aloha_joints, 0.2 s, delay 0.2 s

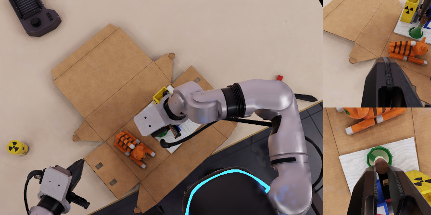R joints -88 -39 65 -10 38 67 49, 257 6 70, -3 35 -94, 100 9 0, 15. L joints 15 67 35 -23 -50 33 -52, 239 210 133, 56 -65 -51, -75 -66 2, 0. Camera 123 67 918, 20 -9 -98, -41 -91 0
[0.259, 1.166, 0.615, -0.396, -0.866, 0.574, -0.913, 0.00, -1.529, -0.684, 1.143, -0.182, 0.658, 1.173, 0.859, 0.18]

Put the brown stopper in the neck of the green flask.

[0.259, 1.166, 0.615, -0.396, -0.866, 0.574, -0.913, 0.00, -1.524, -0.678, 1.143, -0.184, 0.653, 1.173, 0.853, 0.35]
